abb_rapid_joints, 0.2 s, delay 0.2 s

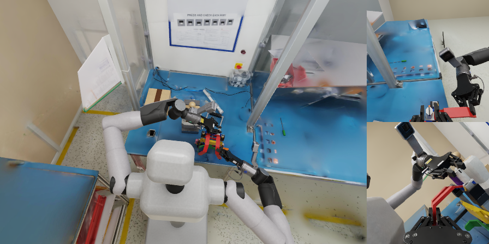R joints -64 47 36 -122 87 17 68, 239 -196 206, 38 89 26, 73 -11 -68, 6. L joints -88 24 80 -102 -77 38 -24, 340 -195 244, -6 -85 -52, -100 9 -2, 21. Camera -199 -34 1173, 52 3 -85, 7 -100 1
T_ROB_R: MoveAbsJ [-63.5,46.9,36.0,-122.2,87.2,17.3,67.7], vmax, fine, tool0;
T_ROB_R: g_MoveTo 6.5;
T_ROB_L: MoveAbsJ [-88.1,24.3,79.6,-101.7,-77.2,37.9,-23.8], vmax, fine, tool0;
T_ROB_L: g_MoveTo 21.0;

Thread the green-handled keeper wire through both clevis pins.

T_ROB_R: MoveAbsJ [-63.5,46.8,35.9,-122.0,87.0,17.3,67.9], vmax, fine, tool0;
T_ROB_R: g_MoveTo 21.5;
T_ROB_L: MoveAbsJ [-89.5,28.7,78.4,-103.6,-77.7,38.6,-27.0], vmax, fine, tool0;
T_ROB_L: g_MoveTo 19.9;
